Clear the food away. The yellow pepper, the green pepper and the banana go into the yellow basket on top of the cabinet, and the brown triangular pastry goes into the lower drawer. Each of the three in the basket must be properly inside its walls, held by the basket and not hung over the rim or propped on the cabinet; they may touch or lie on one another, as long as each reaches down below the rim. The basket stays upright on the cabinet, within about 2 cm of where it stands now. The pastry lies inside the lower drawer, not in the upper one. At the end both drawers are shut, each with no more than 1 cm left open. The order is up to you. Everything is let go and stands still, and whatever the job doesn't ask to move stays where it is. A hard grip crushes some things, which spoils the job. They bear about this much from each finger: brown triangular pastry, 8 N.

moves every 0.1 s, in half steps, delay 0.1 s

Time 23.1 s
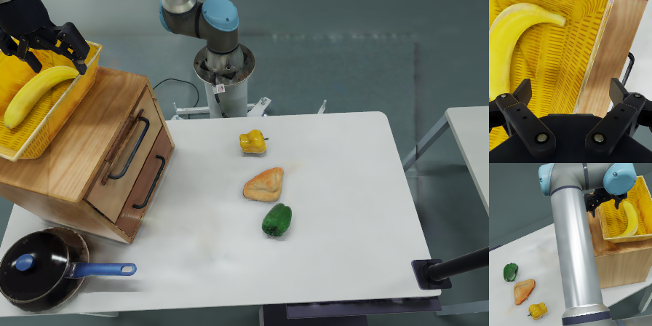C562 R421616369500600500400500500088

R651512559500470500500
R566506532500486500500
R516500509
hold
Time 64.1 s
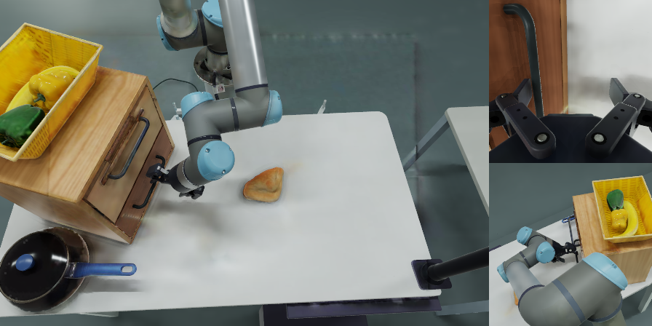C562 R441706344445582516421442523088

R533502490
R533502490
R533502490
R532504491
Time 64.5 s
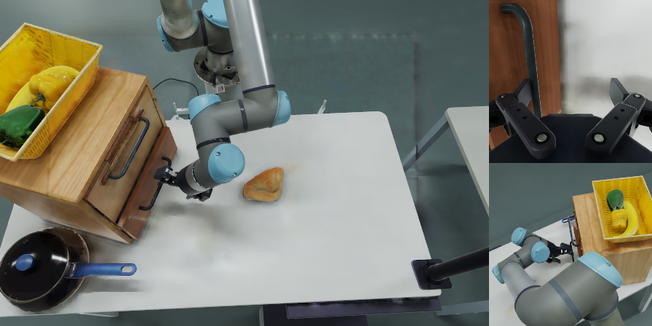C562 R447706342445582516421442523088

R532504491
R533504490
R533504490
R533504490
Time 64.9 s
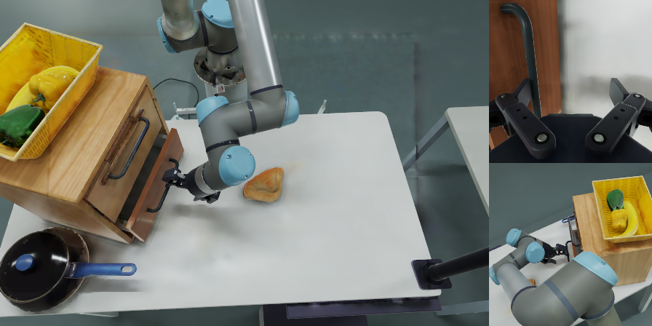C562 R452706341445582516421442523088

R533502490
R533502490
R533504490
R532504488
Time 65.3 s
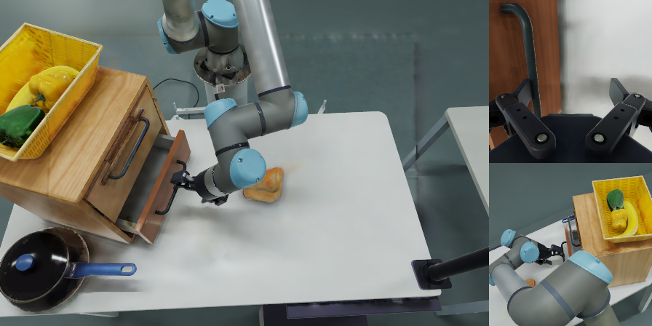C562 R457706339445582516421442523088

R533504490
R532504491
R532502491
R532502491
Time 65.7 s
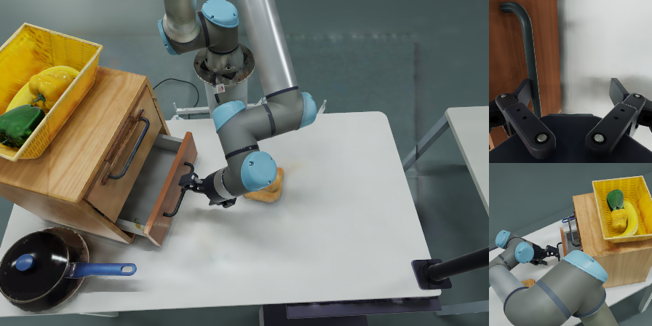C562 R463706338445582516421442523088

R533504490
R533504490
R533504490
R532504491
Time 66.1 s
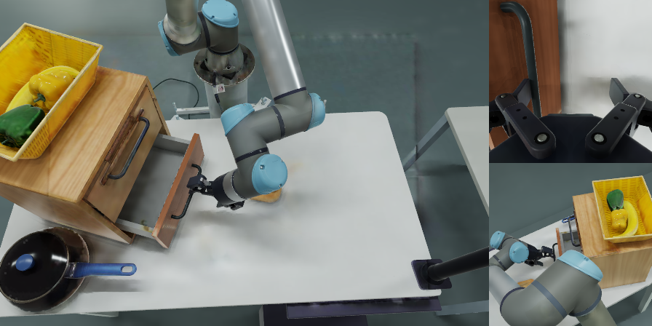C562 R468706336445582516421442523088

R533504490
R533504490
R533504490
R532504491
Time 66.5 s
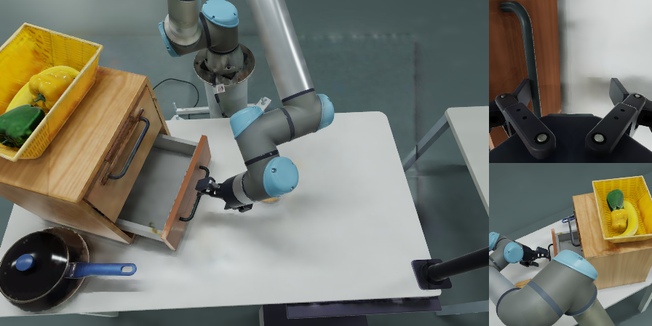C562 R474706334445582516421442523088

R532504491
R533504490
R533504490
R533504490
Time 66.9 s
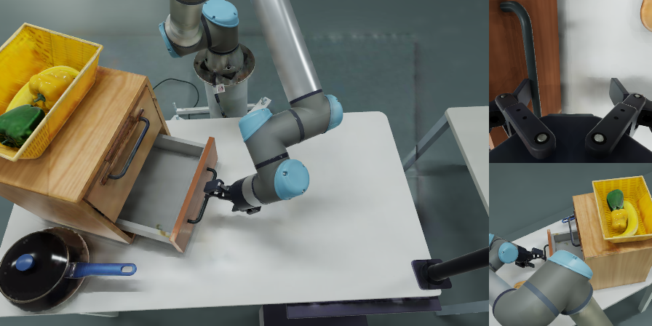C562 R479706333445582516421442523088

R532504491
R532504491
R532504491
R533504490
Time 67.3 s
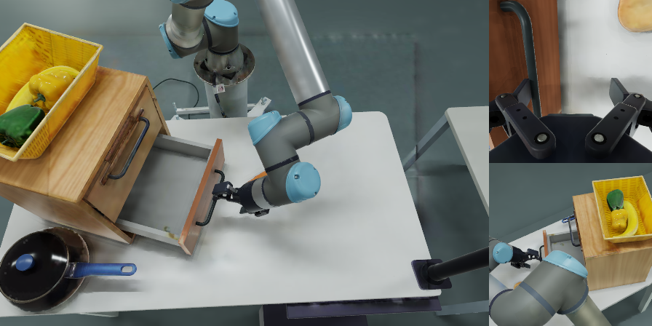C562 R485706331445582516421442523088

R533504490
R532504491
R521504495
R511504497
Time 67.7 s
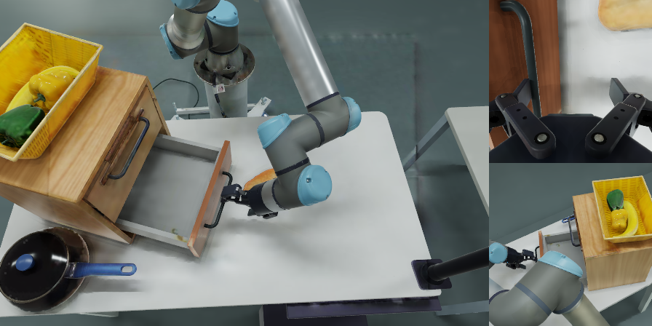C562 R490706330445582516421442523088

R503504500
R500498500
R496492502
R496484502
R497474500
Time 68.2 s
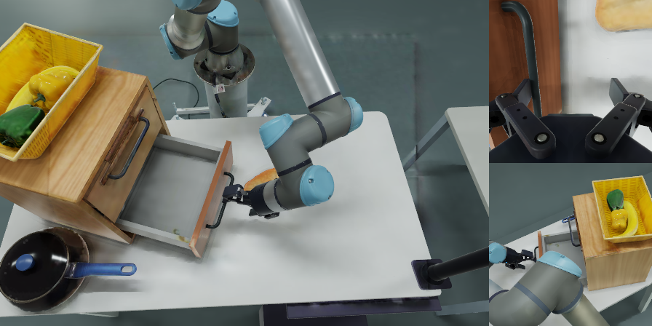C562 R490705330445582516421442522088

R501472499500502500496
R505470497
R508472497
R508472497
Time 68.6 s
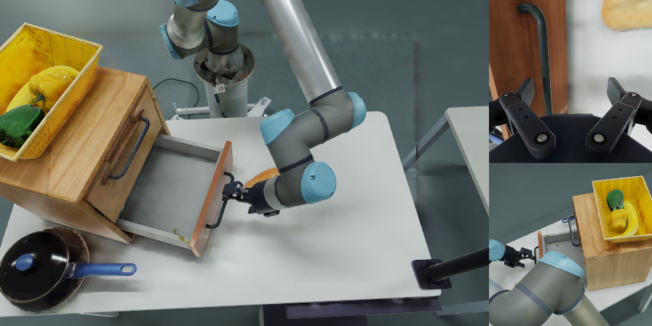C562 R491701330445582516422442523084

R510472495
R510472495
R508482497
R504490498
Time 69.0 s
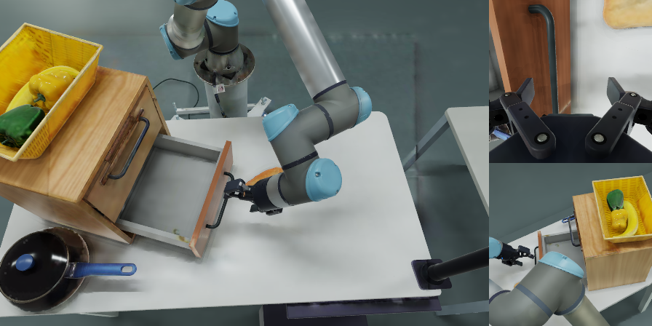C562 R492696329445582516422442523083

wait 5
R506504505500500497500
R522512517494504492500
R546526536488510484500
R568538556480516477500
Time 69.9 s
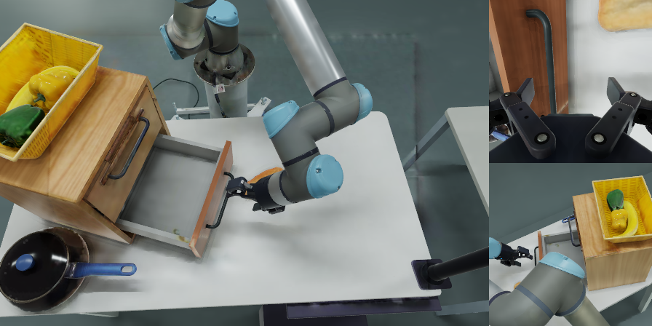C562 R496697331449585515420447527083

R582546573478518470500
R590548588477520466500
R595546598479520463500
R592542607482522460500
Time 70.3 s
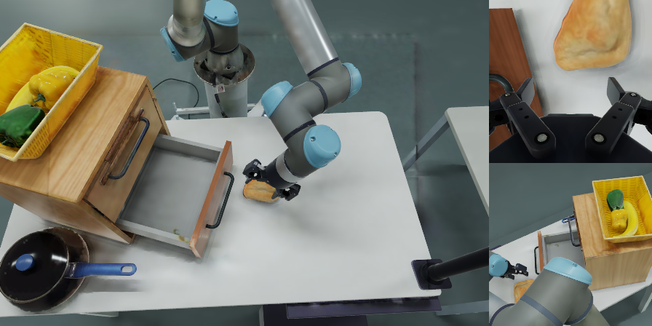C562 R509705344466594508416466541083

R585536608485520460500
R573528605488518462500
R559520593491514468500
R541514574496510475500
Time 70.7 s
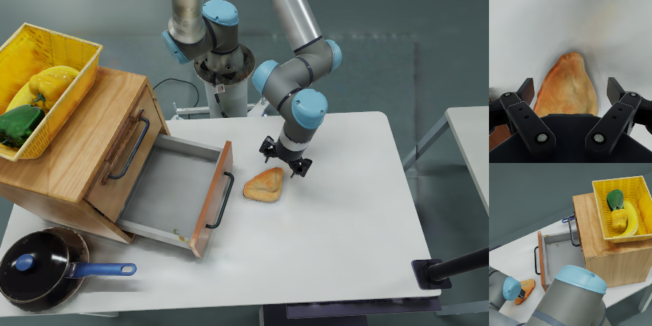C562 R524710363490600502416491554083

R524508548498506485500
R510506522498502493500
R502502507
hold
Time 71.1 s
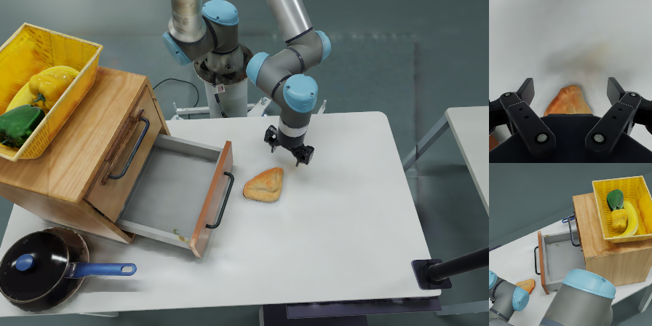C562 R529712370500600500418500557083

hold
R499504501
R499504501
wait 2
R499514501501500501505
R499524501500500500505
R499532501500500500505
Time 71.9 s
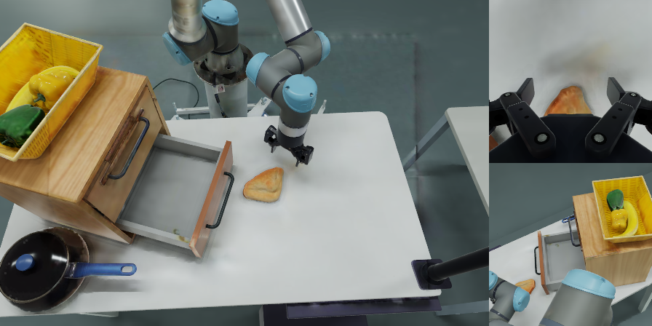C562 R529713371500600500418500557085

R500532500
R500532500
R500532500
R496530496
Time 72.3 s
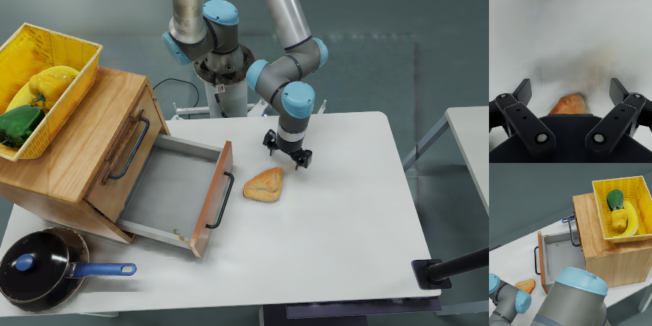C562 R529719371500600500418500557088

R494530492
R495520493
R492510491
R489502485
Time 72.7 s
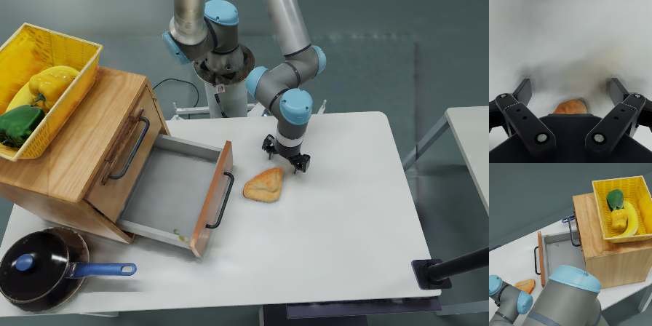C562 R528723370500600500418500557088

R486502482
R489502482
R489502485
R491500484
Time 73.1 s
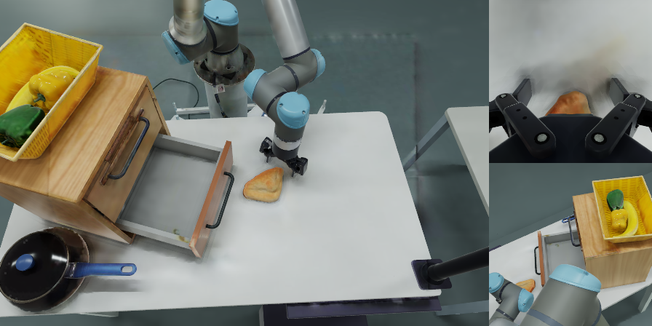C562 R526723367500600500418500557088

R491500486
R492500488
R492500488
R494500489
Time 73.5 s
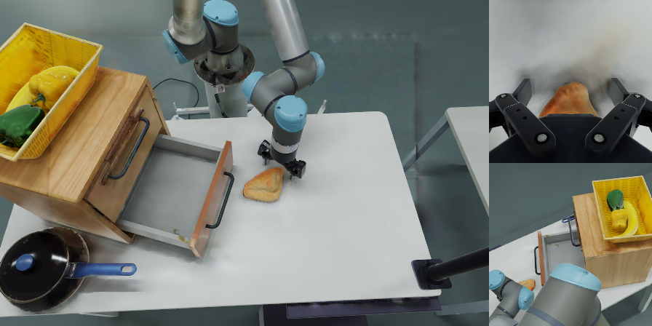C562 R524724365500600500418500557088

R494498489
R494500492
R495500490
R495500493
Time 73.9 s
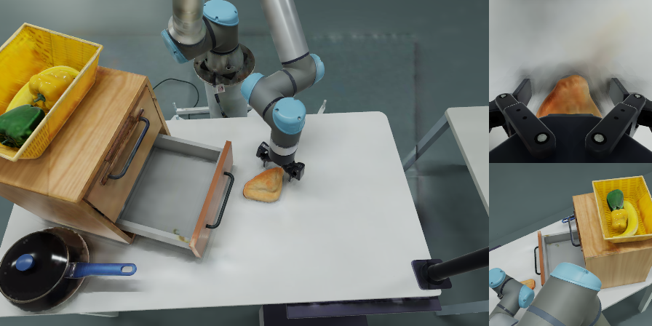C562 R523723363500600500418500557088

R497498492
R497500495
R498500493
R497500495
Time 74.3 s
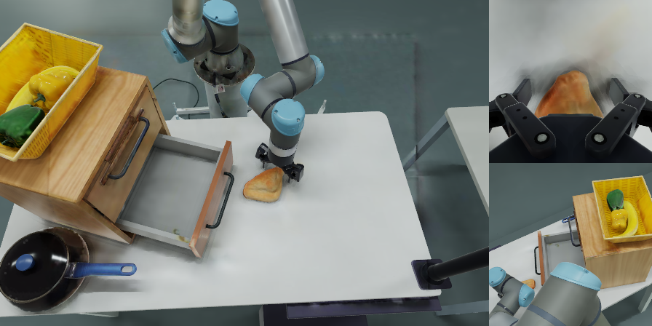C562 R523723363500600500418500557088

R495498493
R495500493
R495500493
R497500495
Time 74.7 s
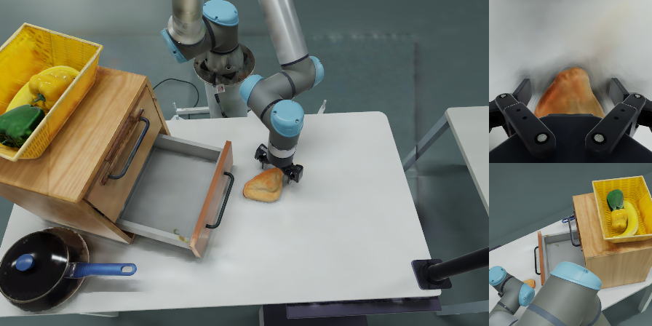C562 R522723362500600500418500557088

R497498495
R497500495
R495500493
R497500495
